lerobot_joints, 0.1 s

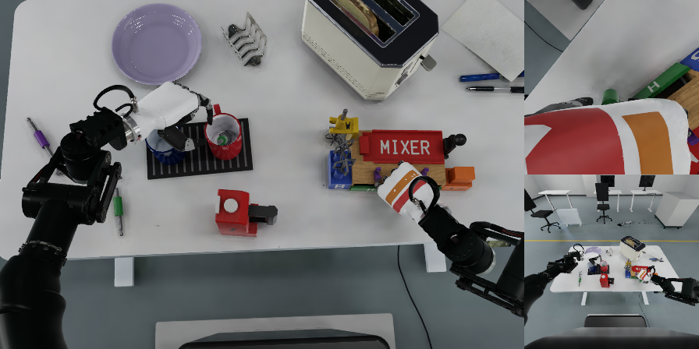R joints 49 -42 -2 91 -124 7 -22, 386 -239 33, 0 0 -100, 71 70 0, 41, tips -51 102 197, -57 161 213, -55 106 159, -75 108 152, -96 111 146. L joints -57 17 -23 -33 100 -6 -33, 510 129 130, -28 -74 -61, 92 -38 4, 30, tips 34 110 188, 39 174 197, 42 129 142, 58 138 132, 77 146 123. Camera 166 35 1075, 26 -1 -97, -3 -100 0
{"right_j1.pos": 49.2, "right_j2.pos": -42.4, "right_j3.pos": -1.6, "right_j4.pos": 91.0, "right_j5.pos": -123.7, "right_j6.pos": 6.8, "right_j7.pos": -21.5, "right_grip.pos": 41, "right_thumb_x.pos": -51.2, "right_thumb_y.pos": 101.7, "right_thumb_z.pos": 197.0, "right_index_x.pos": -57.2, "right_index_y.pos": 161.5, "right_index_z.pos": 213.3, "right_middle_x.pos": -54.6, "right_middle_y.pos": 106.4, "right_middle_z.pos": 158.7, "right_ring_x.pos": -75.1, "right_ring_y.pos": 107.8, "right_ring_z.pos": 151.8, "right_little_x.pos": -95.5, "right_little_y.pos": 111.3, "right_little_z.pos": 145.9, "left_j1.pos": -56.9, "left_j2.pos": 17.2, "left_j3.pos": -22.9, "left_j4.pos": -33.0, "left_j5.pos": 100.4, "left_j6.pos": -6.2, "left_j7.pos": -33.2, "left_grip.pos": 30, "left_thumb_x.pos": 34.3, "left_thumb_y.pos": 109.9, "left_thumb_z.pos": 188.5, "left_index_x.pos": 38.6, "left_index_y.pos": 173.8, "left_index_z.pos": 196.8, "left_middle_x.pos": 42.3, "left_middle_y.pos": 128.9, "left_middle_z.pos": 142.0, "left_ring_x.pos": 57.5, "left_ring_y.pos": 138.0, "left_ring_z.pos": 132.0, "left_little_x.pos": 77.0, "left_little_y.pos": 145.7, "left_little_z.pos": 123.0}

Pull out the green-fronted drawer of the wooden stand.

{"right_j1.pos": 48.9, "right_j2.pos": -41.8, "right_j3.pos": -1.8, "right_j4.pos": 89.6, "right_j5.pos": -124.0, "right_j6.pos": 5.9, "right_j7.pos": -20.9, "right_grip.pos": 39, "right_thumb_x.pos": -51.2, "right_thumb_y.pos": 101.6, "right_thumb_z.pos": 197.0, "right_index_x.pos": -57.2, "right_index_y.pos": 161.6, "right_index_z.pos": 213.3, "right_middle_x.pos": -54.6, "right_middle_y.pos": 106.4, "right_middle_z.pos": 158.7, "right_ring_x.pos": -75.1, "right_ring_y.pos": 107.8, "right_ring_z.pos": 151.8, "right_little_x.pos": -95.5, "right_little_y.pos": 111.3, "right_little_z.pos": 145.9, "left_j1.pos": -56.9, "left_j2.pos": 17.2, "left_j3.pos": -22.9, "left_j4.pos": -33.0, "left_j5.pos": 100.4, "left_j6.pos": -6.2, "left_j7.pos": -33.2, "left_grip.pos": 28, "left_thumb_x.pos": 34.3, "left_thumb_y.pos": 110.4, "left_thumb_z.pos": 188.4, "left_index_x.pos": 38.7, "left_index_y.pos": 173.3, "left_index_z.pos": 196.8, "left_middle_x.pos": 42.3, "left_middle_y.pos": 128.9, "left_middle_z.pos": 142.0, "left_ring_x.pos": 57.5, "left_ring_y.pos": 137.9, "left_ring_z.pos": 131.9, "left_little_x.pos": 77.0, "left_little_y.pos": 145.7, "left_little_z.pos": 123.0}
